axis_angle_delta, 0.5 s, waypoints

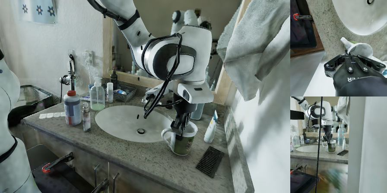R 396 -278 91, 6 -4 -100, 100 -6 6, 5. Camera -48 -370 409, 81 45 -39, 52 -85 10

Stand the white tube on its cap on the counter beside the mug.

position: -0.7 0.3 -0.2; rotation: 0.16 -0.69 0.71 0.9; gripper: 2.8
